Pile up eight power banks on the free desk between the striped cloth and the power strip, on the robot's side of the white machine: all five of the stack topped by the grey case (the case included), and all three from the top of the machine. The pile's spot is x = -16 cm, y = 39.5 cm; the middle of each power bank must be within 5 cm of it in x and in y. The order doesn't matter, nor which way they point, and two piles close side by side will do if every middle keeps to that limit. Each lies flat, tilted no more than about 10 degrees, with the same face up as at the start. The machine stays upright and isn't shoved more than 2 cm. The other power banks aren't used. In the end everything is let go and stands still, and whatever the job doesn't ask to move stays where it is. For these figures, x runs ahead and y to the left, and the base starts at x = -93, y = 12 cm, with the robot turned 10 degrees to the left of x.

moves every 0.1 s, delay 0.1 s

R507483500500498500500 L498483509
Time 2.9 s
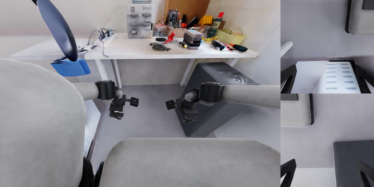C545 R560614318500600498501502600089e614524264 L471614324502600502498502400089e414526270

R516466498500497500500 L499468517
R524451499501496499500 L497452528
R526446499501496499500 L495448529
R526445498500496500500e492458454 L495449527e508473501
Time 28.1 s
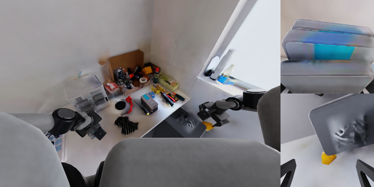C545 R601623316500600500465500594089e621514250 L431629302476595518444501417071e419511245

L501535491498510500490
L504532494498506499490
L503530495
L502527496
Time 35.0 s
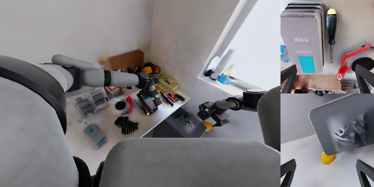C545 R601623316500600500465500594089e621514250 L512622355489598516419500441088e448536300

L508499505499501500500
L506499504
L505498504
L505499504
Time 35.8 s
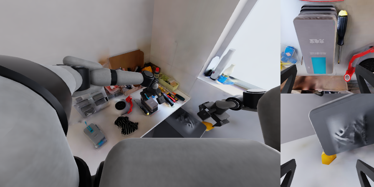C545 R601623316500600500465500594089e621514250 L517622357489598515419500442088e453538302

hold
hold
L499499501
L499499501
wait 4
L504506505
L507512510
L508519507
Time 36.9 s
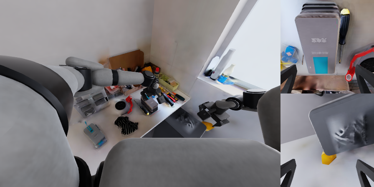C545 R601623316500600500465500594089e621514250 L517625360488598515419499441088e454540303

L506522503
L504524501
L501524500
L502524500
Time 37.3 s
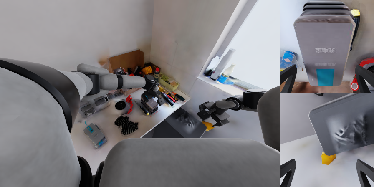C545 R601623316500600500465500594089e621514250 L518633362488598515419500441088e458545304

L501524499
L501521498
L501517498
L502512499
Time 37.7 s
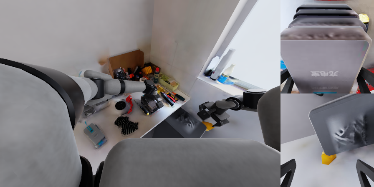C545 R601623316500600500465500594089e621514250 L518642362488598515419500441088e460550304

L502509499
L502506499
L501504499
L501502499501500500461
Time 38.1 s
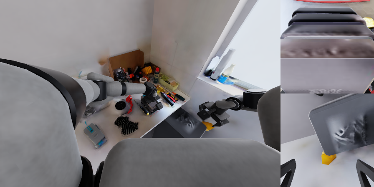C545 R601623316500600500465500594089e621514250 L518644362488598515419499441088e461552304

L501501499501500500461
L501500499500500500475
L501500499500500500483
L502500499500500500483
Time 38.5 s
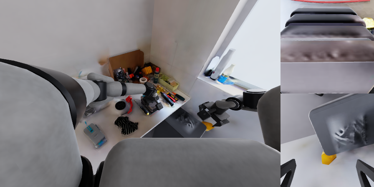C545 R601623316500600500465500594089e621514250 L518645362488598515419499441067e461552304

L502500499500500500483
L501495499
L500490499
L498485500
L499483500
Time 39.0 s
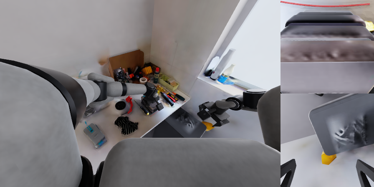C545 R601623316500600500465500594089e621514250 L521644359489598514418499443067e461551304

L500478501
L502474500
L503480499
L500488503
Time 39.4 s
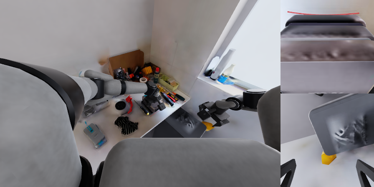C545 R601623316500600500465500594089e621514250 L522639357489598514418499443067e460549304

L497493506
L496493506
L496493506
L496493506
L497494505
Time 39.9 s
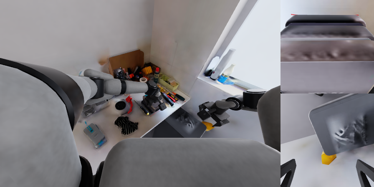C545 R601623316500600500465500594089e621514250 L522638357489598515418499442067e460548304

L499495503
L500496502
L501497501
L501498501
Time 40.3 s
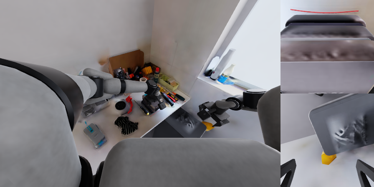C545 R601623316500600500465500594089e621514250 L521638358488598515419499442067e459547304

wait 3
L488498492500499500490
L475497483500497500490
L473499485500497500490
L471501487500496501490
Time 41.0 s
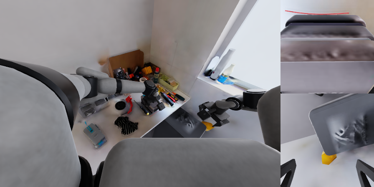C545 R601623316500600500465500594089e621514250 L515637353488598514420499440067e453545302

L471499484500496500490
L469498480500497500490
L465499480500496500490
L464499481501495500490
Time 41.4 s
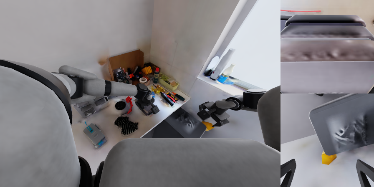C545 R601623316500600500465500594089e621514250 L504636346488598513423499436067e444541297

L466498481501495500490
L466499480500495501490
L466499480500496500490
L466499480500496500490
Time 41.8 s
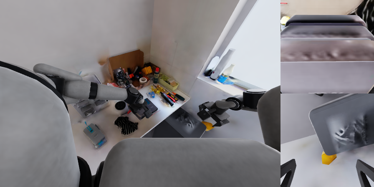C545 R601623316500600500465500594089e621514250 L492636338487598513427500432067e435536290

L465499480500495500490
L466500480500495500490
L467500479500496500490
L466500479500496501490
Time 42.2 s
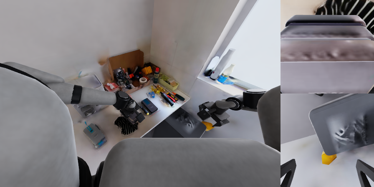C545 R601623316500600500465500594089e621514250 L480636329487598512431499428067e428531282

L466499479500495501490
L466499480500495500490
L466499480501496500490
L466500479501496500490
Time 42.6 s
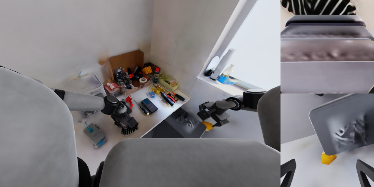C545 R601623316500600500465500594089e621514250 L467635322485598511436499423067e423526273

L468500478500496500490
L468500478
L467499479500498500490
L467499478
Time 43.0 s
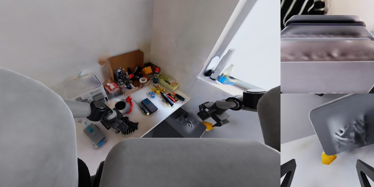C545 R601623316500600500465500594089e621514250 L455636313485598511439499421067e419521263

L467499478
L468499477
L467499478
L478500486
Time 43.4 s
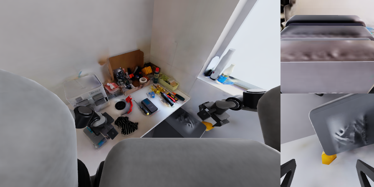C545 R601623316500600500465500594089e621514250 L444635304486598510439500421067e418517255

L481504489
L482507489
L481509484
L482510483
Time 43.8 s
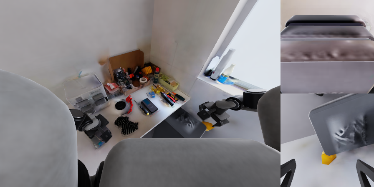C545 R601623316500600500465500594089e621514250 L437636303485598513439501420067e418516251

L488508486
L492509491
L495510491
L497510493
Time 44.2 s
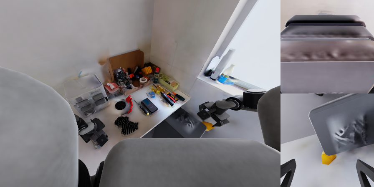C545 R601623316500600500465500594089e621514250 L434639299485598511440500420067e417516250

L499509494
L498509495
L499509495
L498508496
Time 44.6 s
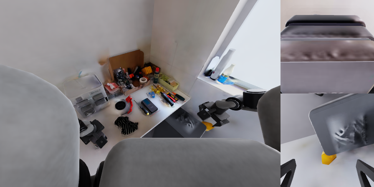C545 R601623316500600500465500594089e621514250 L433642298485598511440500420067e417517251

L498506496
L499504497500500500523
L500502497500500500523
L500502497500500500519
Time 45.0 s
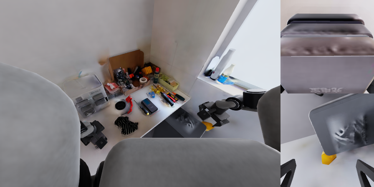C545 R601623316500600500465500594089e621514250 L432642298485598511440500420086e417518252

L500503495
L500503495
L501502496
L500501498
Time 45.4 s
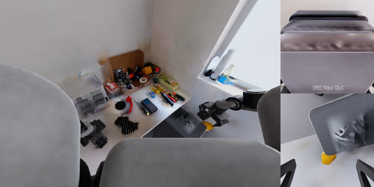C545 R601623316500600500465500594089e621514250 L432642299485598512440501420089e417517250

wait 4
L500482499
L500465499
L501449502
L499443505
L512458512
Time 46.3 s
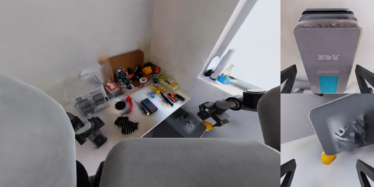C545 R601623316500600500465500594089e621514250 L434628298485598511439499421089e418511243

L522475519501500500500
L527485520
L532494518499503499500
L531499520500504500500
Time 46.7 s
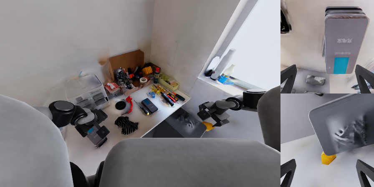C545 R601623316500600500465500594089e621514250 L441621305485598511439500421089e419510242

L534501522500504500500
L535504517498504499500
L536505517498504499500
L534504518499504499500
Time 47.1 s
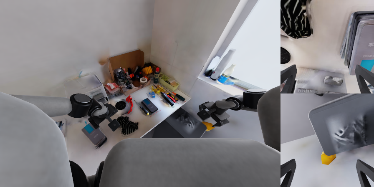C545 R601623316500600500465500594089e621514250 L454621315485598513435501424089e419513254

L533505518499504499500
L531505518499503500500
L532504518499503500500
L533505518499503500491
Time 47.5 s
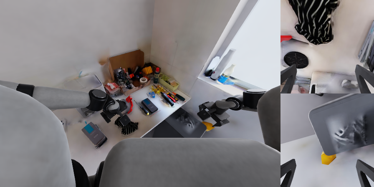C545 R601623316500600500465500594089e621514250 L466623323486598514431501428089e422518267

L532505519499503500491
L532505518499504500494
L533505517499504499500
L532505518499503499500
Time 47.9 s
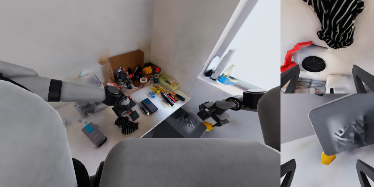C545 R601623316500600500465500594089e621514250 L478625332486598515427501431079e427524278

L532505518498503500500
L532505517498503500500
L534506517499503500500
L533506516499503500500
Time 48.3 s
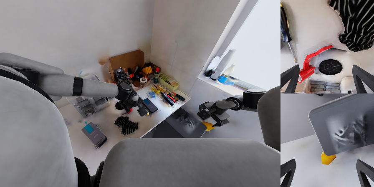C545 R601623316500600500465500594089e621514250 L490628340487598516425500434079e433530288

L533506517499504499500
L533505518499504499500
L532506518499504500500
L534506517499504500500
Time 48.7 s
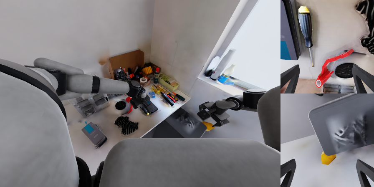C545 R601623316500600500465500594089e621514250 L501630349487598516423500437079e442537295

L533506516499504500500
L529505514499504499500
L522503509499503499500
L516502507
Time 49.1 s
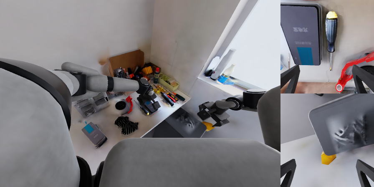C545 R601623316500600500465500594089e621514250 L512632355489598516420501440079e450542301

L514502506
L513502506
L511501504
L509501503
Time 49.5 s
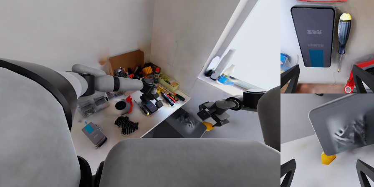C545 R601623316500600500465500594089e621514250 L516633358489598516420501440079e455544302

L507500502
L506501501
L506500502
L506500503
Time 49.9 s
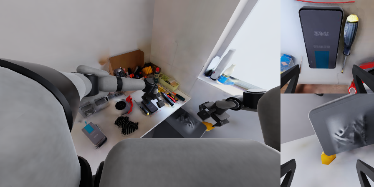C545 R601623316500600500465500594089e621514250 L518634360489598516420501440079e457545303

L506500502
L504500500
L501499499
L500499499
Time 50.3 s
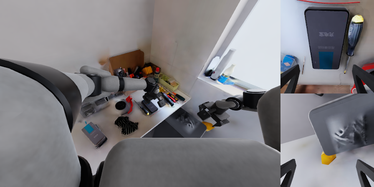C545 R601623316500600500465500594089e621514250 L520634360489598516420501441079e458546304

hold
hold
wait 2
L498509501500501500500
L497518503
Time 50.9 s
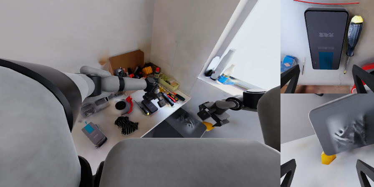C545 R601623316500600500465500594089e621514250 L520635361488598516419500441079e459547304

L498526503499501500500
L501527502
L503524501
L503521501
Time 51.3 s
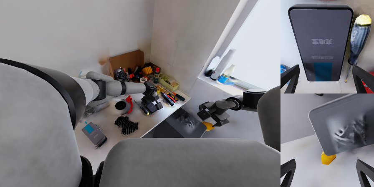C545 R601623316500600500465500594089e621514250 L517646362487598515419499441079e462552304

L503516501
L503513501
L504509501
L504507500
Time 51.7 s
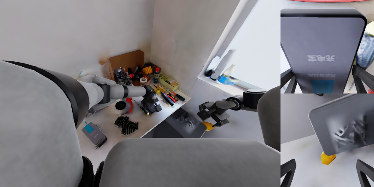C545 R601623316500600500465500594089e621514250 L517652362487598515419498441079e464556304

L504504500
L503502500
L502500501501501499470
L502499501501501499470
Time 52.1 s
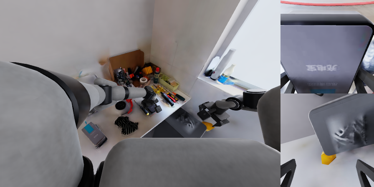C545 R601623316500600500465500594089e621514250 L518654362488598515419499442067e465557304

L502499500500501500483
L501499500500500500483
L502499500500500500483
L501494500
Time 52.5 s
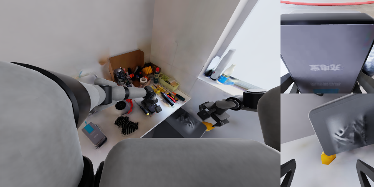C545 R601623316500600500465500594089e621514250 L518654362488598515418499442067e465556304

L501489499
L500481500
L500474501
L499469501
L501468498
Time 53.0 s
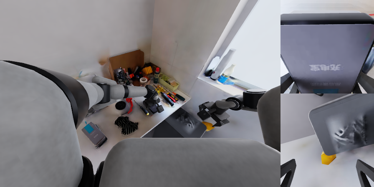C545 R601623316500600500465500594089e621514250 L521647360489598514418499443067e463554304

L503479497
L500490500
L496496503
L495496503
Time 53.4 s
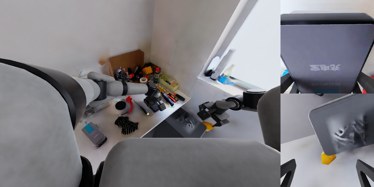C545 R601623316500600500465500594089e621514250 L522643359489598515418499443067e461551304

L497496502
L499496502
L501497501
L502498500
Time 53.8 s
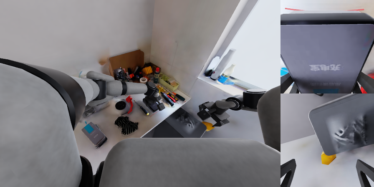C545 R601623316500600500465500594089e621514250 L521642359488598515418499443067e460549304

L502498500
L501498500
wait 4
L487490492500498500490
L474480483500496500490
L458473479501494501490
L449472479501493501490
